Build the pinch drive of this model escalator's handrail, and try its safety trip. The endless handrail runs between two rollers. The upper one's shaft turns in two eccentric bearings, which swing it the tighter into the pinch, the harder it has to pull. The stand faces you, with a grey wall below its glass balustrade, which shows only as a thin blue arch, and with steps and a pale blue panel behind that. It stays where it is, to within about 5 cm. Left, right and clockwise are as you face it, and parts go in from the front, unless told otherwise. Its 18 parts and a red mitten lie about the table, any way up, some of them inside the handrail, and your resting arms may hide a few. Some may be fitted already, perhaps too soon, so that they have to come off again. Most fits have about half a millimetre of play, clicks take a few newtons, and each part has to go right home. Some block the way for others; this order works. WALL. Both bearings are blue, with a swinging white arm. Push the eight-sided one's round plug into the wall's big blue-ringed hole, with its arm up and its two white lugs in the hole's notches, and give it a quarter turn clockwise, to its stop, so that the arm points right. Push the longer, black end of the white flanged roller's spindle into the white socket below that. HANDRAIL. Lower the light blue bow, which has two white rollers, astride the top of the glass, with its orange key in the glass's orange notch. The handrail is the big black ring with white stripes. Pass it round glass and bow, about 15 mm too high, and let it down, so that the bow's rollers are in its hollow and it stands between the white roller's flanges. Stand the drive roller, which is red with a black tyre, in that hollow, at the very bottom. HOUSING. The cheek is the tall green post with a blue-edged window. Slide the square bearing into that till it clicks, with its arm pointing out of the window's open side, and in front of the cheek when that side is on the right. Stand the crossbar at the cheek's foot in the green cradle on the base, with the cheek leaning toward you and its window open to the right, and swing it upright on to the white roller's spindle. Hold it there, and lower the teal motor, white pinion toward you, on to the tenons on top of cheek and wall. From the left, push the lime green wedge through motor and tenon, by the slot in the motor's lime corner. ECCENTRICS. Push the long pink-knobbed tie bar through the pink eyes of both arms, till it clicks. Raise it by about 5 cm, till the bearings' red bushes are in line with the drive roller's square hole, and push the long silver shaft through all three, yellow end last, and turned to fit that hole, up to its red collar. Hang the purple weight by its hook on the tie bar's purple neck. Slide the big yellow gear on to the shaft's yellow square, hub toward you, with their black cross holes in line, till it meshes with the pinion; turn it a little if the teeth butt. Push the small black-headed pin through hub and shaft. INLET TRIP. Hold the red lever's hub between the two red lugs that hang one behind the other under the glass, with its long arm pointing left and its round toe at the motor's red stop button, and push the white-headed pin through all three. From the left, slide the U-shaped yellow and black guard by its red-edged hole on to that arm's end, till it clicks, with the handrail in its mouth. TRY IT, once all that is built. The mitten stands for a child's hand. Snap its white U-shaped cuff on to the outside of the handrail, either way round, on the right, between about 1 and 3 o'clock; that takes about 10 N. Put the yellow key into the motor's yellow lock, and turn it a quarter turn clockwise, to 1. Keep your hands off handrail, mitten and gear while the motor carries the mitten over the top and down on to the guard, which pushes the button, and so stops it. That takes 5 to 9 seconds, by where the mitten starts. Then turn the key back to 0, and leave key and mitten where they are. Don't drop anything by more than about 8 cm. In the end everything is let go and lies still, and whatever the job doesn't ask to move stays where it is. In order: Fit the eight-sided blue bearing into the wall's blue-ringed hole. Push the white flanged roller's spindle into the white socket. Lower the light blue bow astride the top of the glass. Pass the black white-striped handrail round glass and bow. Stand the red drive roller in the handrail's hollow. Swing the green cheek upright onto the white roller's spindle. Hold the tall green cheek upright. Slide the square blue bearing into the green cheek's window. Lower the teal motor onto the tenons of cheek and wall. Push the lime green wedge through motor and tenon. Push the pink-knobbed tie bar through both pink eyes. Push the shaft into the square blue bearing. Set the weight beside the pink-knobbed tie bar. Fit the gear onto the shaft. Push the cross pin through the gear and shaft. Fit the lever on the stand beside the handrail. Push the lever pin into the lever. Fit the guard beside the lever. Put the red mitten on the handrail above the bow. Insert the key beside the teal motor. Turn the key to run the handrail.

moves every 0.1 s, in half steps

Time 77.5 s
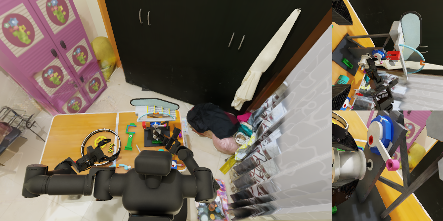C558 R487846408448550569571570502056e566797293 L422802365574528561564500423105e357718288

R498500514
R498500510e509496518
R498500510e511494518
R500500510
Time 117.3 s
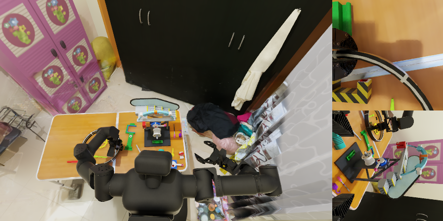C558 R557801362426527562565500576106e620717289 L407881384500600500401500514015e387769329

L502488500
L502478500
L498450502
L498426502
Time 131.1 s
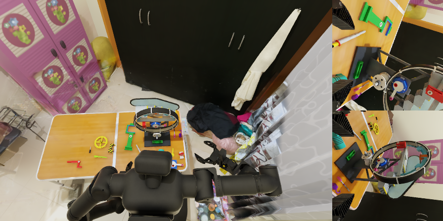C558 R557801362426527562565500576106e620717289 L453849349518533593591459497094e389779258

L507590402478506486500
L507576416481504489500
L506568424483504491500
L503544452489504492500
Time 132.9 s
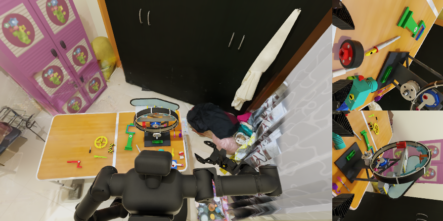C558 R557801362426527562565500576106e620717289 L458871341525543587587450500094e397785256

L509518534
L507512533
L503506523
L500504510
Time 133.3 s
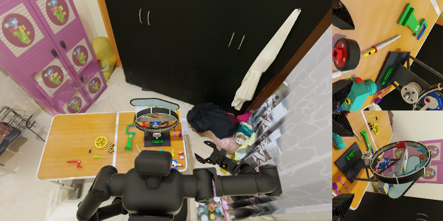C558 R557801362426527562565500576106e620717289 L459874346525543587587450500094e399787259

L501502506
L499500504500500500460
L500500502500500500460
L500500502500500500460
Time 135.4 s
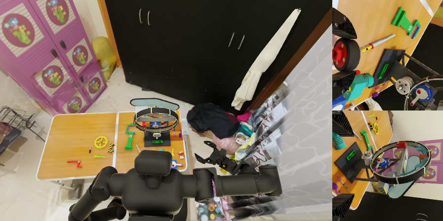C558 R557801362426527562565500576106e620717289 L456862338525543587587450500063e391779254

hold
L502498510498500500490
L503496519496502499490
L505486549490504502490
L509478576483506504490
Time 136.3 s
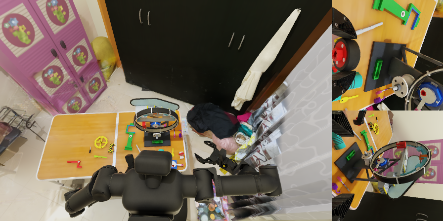C558 R557801362426527562565500576106e620717289 L463853364524563574594465499063e383781272

L543416618508506529490
L549414617512504530490
L569418594516498529490
L579418577520492527490
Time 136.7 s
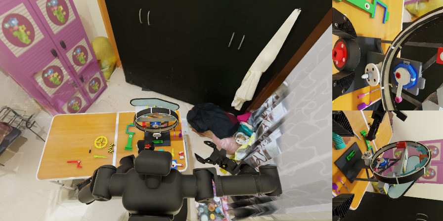C558 R557801362426527562565500576106e620717289 L473838384508561579599489498063e395791287

L586434544517490521490e618556538
L579440528518486517490e616544520
L557464525511490510490
L539478534507494505490
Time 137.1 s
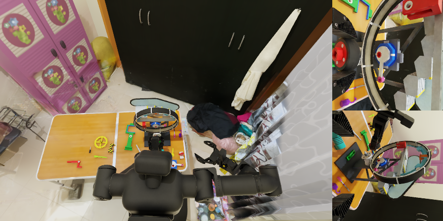C558 R557801362426527562565500576106e620717289 L486828391496552585600500505063e415799294

L511488546506496503490
L507496550
L495498544
L497496534
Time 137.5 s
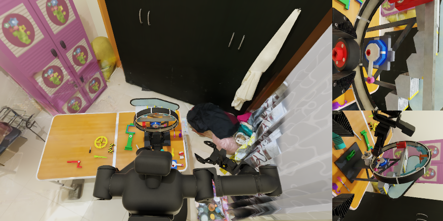C558 R557801362426527562565500576106e620717289 L487827399495551586600500506063e419799299

L499498520
L500498512
L501500506
hold
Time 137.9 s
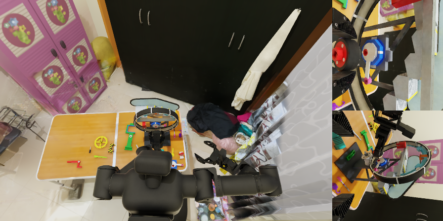C558 R557801362426527562565500576106e620717289 L487827401495551586600500506063e419799301

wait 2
L500500512
L501500522500498502490
L499498532
L498498536
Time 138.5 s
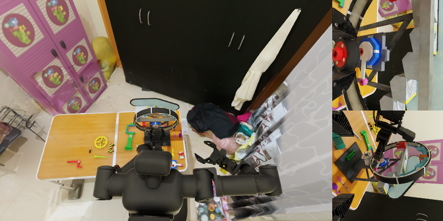C558 R557801362426527562565500576106e620717289 L487827406494551586600501507063e421799303

L496498526
L497500520
L501502518e494494523
L499500520e492492525
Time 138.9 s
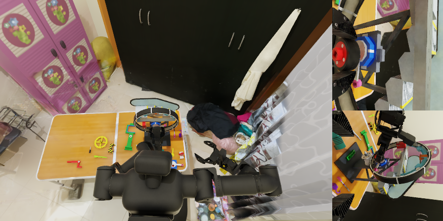C558 R557801362426527562565500576106e620717289 L487827410494551586600500507063e421798307

L498500516
L499506506
L500510500
L500512500
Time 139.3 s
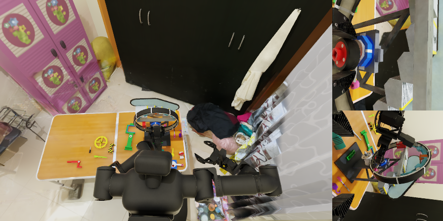C558 R557801362426527562565500576106e620717289 L487828411494551586600501507063e421797308

L500514500
L498514500e489496508
L498508500e488496510
hold
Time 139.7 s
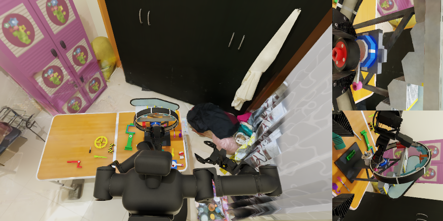C558 R557801362426527562565500576106e620717289 L486830411494551586600501507063e420797309

hold
hold
hold
L500500500500500500524
L502500500500500500524
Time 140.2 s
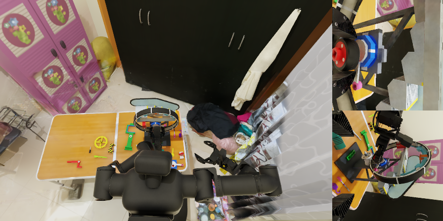C558 R557801362426527562565500576106e620717289 L486830411494551586600501507071e420797309

L502500500500500500521
L500500500500500500509
hold
hold
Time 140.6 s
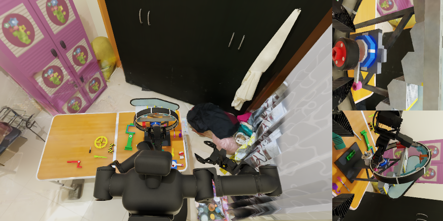C558 R557801362426527562565500576106e620717289 L486830411494551586600501507086e420797310

hold
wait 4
L501496494
L502492488
L503486468
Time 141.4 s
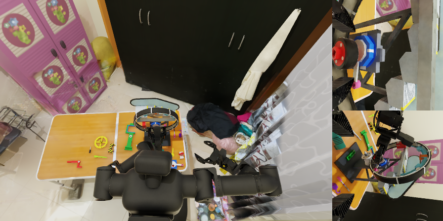C558 R557801362426527562565500576105e620717289 L487828411494551586600500507086e420797309

L503480452
L496486449500502500480
L487496455500502500480
L457526467504502501484
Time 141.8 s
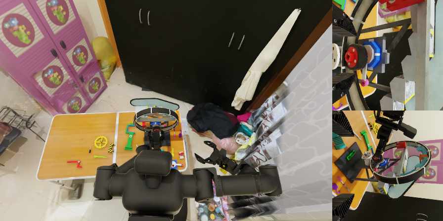C558 R557801362426527562565500576105e620717289 L484825402494549587600500506070e414797303

L437550476506504499494
L413576476506506503500
L402584477508506503500e430480431
L391594473508506503500e439478426
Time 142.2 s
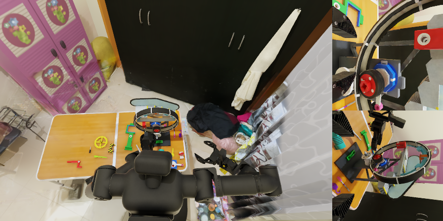C558 R557801362426527562565500576105e620717289 L468838398499543590600499501067e400794293

L385600470508506501500
L381600472510506503500
L381600472508506503500
L387594473508504503500
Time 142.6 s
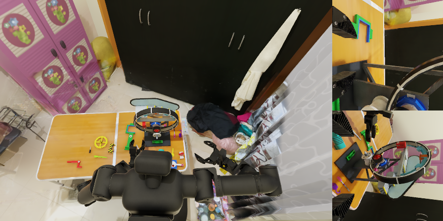C558 R557801362426527562565500576105e620717289 L446856394505535594600498495067e393790284

L389590475507504505500e514506472
L406580478508504503500e527514480
L412572480506502503500
L441548487
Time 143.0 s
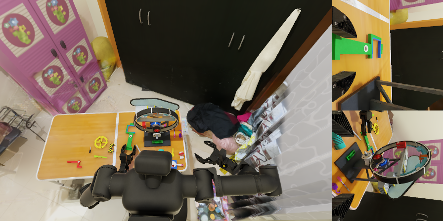C558 R557801362426527562565500576105e620717289 L429871390508530595600500492067e397792281

L462526496502498502500
L488508500
L494504499
hold
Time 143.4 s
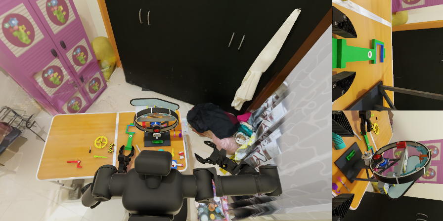C558 R557801362426527562565500576105e620717289 L426873389508529595600500492067e399793282

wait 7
L502506516
L501510533
L506514554
L506520566
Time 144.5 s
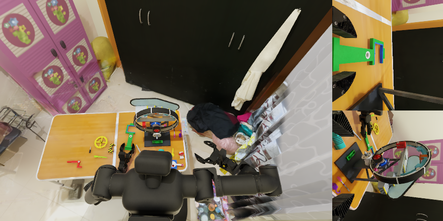C558 R557801362426527562565500576105e620717289 L426876397508529595600500492067e402795287

L503510545
L499506532
L501514533
L505508531
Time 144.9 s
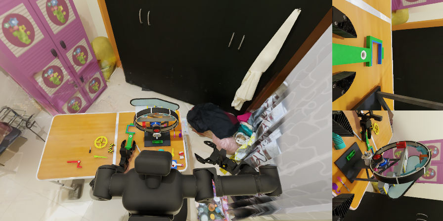C558 R557801362426527562565500576105e620717289 L427878404508529595600500492067e408797293

L503502523
L501502508
hold
L502502500500500500460
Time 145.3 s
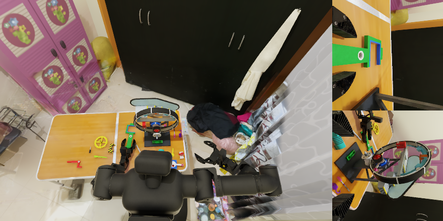C558 R557801362426527562565500576105e620717289 L427878406507529595600500492062e410797295

L502502500500500500460
L502500500500502500460
L502500500500502500462
L500500500500500500465
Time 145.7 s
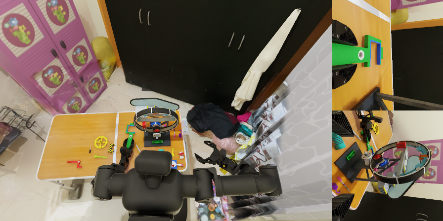C558 R557801362426527562565500576105e620717289 L427878406508529595600500492036e409797295

L500500500500500500465
L500500500500500500465
L500492498
L501484496
L500468476
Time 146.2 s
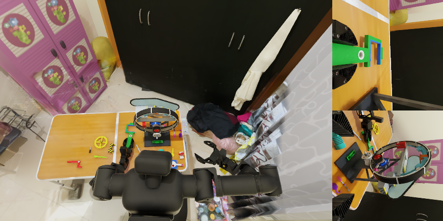C558 R557801362426527562565500576105e620717289 L426875406507529595600501493036e406796293

L499456455
L501460454
L506470462e467482454
L505484479e488492472
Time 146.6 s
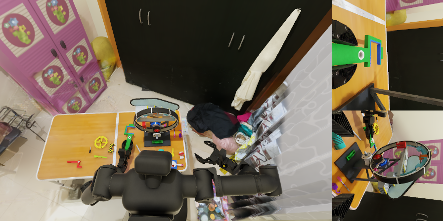C558 R557801362426527562565500576105e620717289 L426868399508529595600500492036e397792285

L497496491
hold
hold
hold
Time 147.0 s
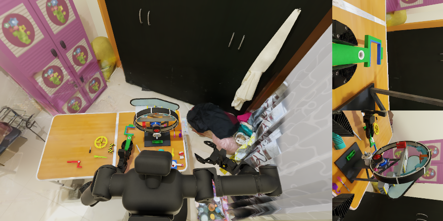C558 R557801362426527562565500576105e620718289 L426868398508529595600500492036e396792284

R494504497502496498460 L503496492500502500490
R486508496505494497460 L506494487502506500490
R463524492515482494460 L517486470503514505490
R443538489524470491473 L523480453505522507490
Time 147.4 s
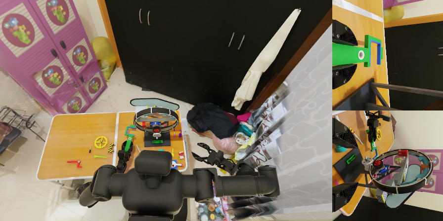C558 R551805359421525556556492583065e620724288 L428866394514527595599503485036e394790282

R429550489530464490489 L532474438509530505490
R421552490534458489495 L537472433509534507490
R416554491534458487500 L539472429509536509490
R418554493536458487500 L541466431511538508490
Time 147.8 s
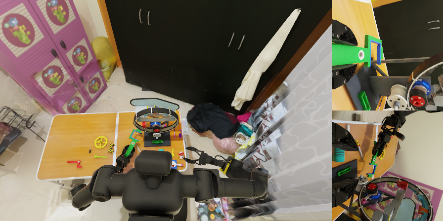C558 R535816355410522536529471591057e619743289 L435860383533522592593509464036e387785278

R426548495532462491500 L543466434511538508490
R436540498528468492500 L542464440511538510490e472474488
R457524502519480495500 L543462446511538510490e473474492
R477510505510490498500 L538460451511536508490
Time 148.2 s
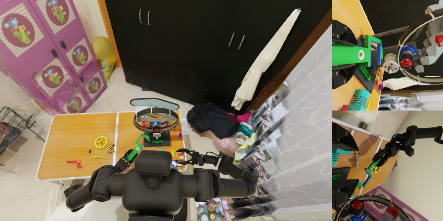C558 R522824353404523518505452588057e613759292 L445852370557518580578519440036e381780277

R491506503504496499500 L539460455513538508490
Re495510493 L541462458513538508490
L541460468511538508490
L543458472511538508490
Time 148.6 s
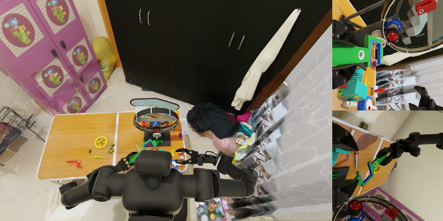C558 R521825353404523517503451587057e611761292 L454844360578517560554530421036e375774280

L542458476513538508490
L543458480513538508490
L542456488513538508490
L542456490515538508490
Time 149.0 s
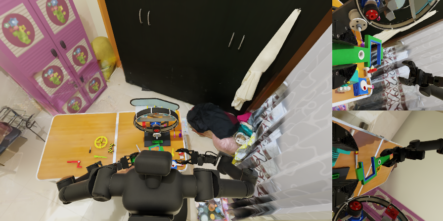C558 R521825353404523517503451587057e611761292 L463836355591518536527540413036e371771286

L539460496513536508490
L538462500511534506490
L534464505511528506490
L531466507510526503490
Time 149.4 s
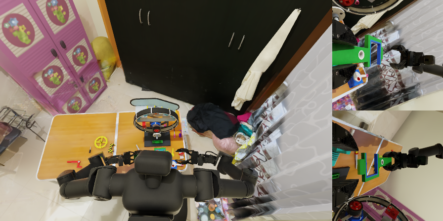C558 R521825353404523517503451587057e611761292 L470830353597522515503548412036e371770292

L521478505506518503490e508510513
L513486508504508501490
L506492503
L502494500
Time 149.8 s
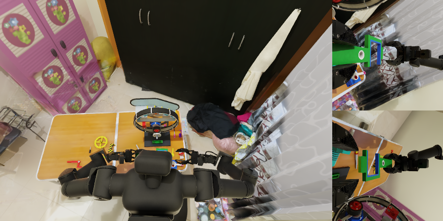C558 R521825353404523517503451587057e611761292 L472828354597522509497550413036e372771294

L502496502
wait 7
R488502502
R477506505
R465504505
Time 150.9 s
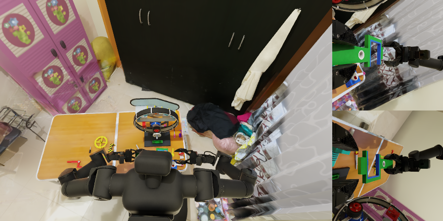C558 R518826354404524517503451587057e611762292 L472827354597522509497550413036e372771294

R463504506
R467502505
R477502503
R481502503
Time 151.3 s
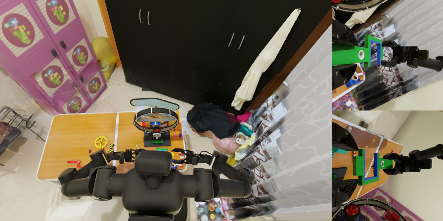C558 R512828355404524517503451587057e609765293 L472827354597522509497550413036e372771294

R481500503
R484498502
R486500502
R488500502
